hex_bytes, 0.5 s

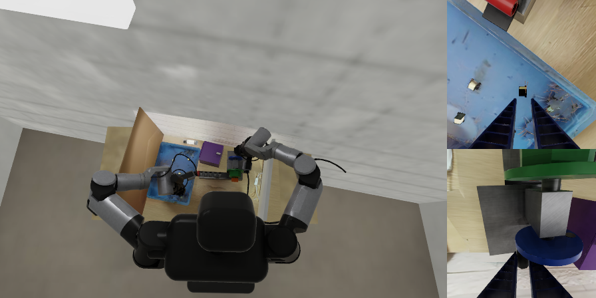R 108 1273 364, -16 99 0, -99 -16 4, 17. L -221 1326 194, 15 99 7, 46 -1 -89, 23. Camera 1362, 1 95 30, 100 -1 0

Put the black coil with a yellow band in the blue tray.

800800800800800800FFF8368146FA8038147FBBAC
